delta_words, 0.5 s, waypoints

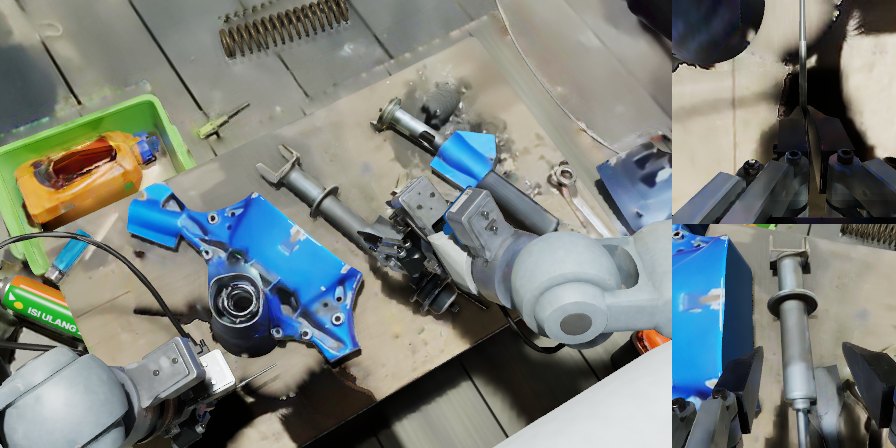R 51 860 319, -52 71 48, 68 0 74, 52. L -148 903 107, 24 96 14, 51 0 -86, 4. Camera 967, 0 94 34, 100 0 0

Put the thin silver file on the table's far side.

R right 0 tipaway 0 close 1 L right 1 up 89 away 24 tipaway 0 close 4
